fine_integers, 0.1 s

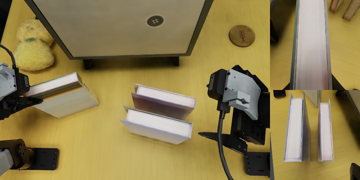R 99 -118 316, 17 67 -72, 97 -24 0, 97. L 161 306 202, 23 -65 -73, -94 -34 1, 27. Camera 3 7 713, 33 6 -94, 2 -100 -5
9872,-11750,31591,-20131,-15748,-8101,9713,16056,30550,20173,21169,-14722,8282,2699

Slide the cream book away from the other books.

9872,-11750,31590,-20121,-15741,-8116,9820,16048,30010,20912,20810,-14600,8594,0
